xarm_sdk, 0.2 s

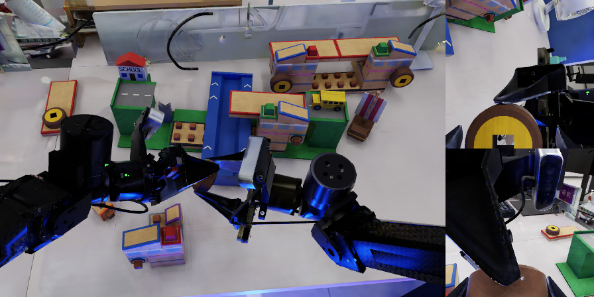R 293 10 194, 27 96 -1, 96 -27 7, 51. L 295 20 198, 30 -88 -38, -21 -45 87, 70. Camera -2 0 710, 56 -2 -83, -2 -100 1
right.set_servo_cartesian([293.5, 10.1, 194.0, 100.4, -85.9, 154.2])
right.set_gripper_position(493)
left.set_servo_cartesian([294.6, 20.0, 198.2, 113.5, -18.5, 11.0])
left.set_gripper_position(674)

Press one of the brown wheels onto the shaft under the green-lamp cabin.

right.set_servo_cartesian([299.9, -6.3, 184.6, 120.6, -86.4, 131.0])
right.set_gripper_position(102)
left.set_servo_cartesian([288.9, 47.3, 207.0, 113.8, -18.7, 11.1])
left.set_gripper_position(684)
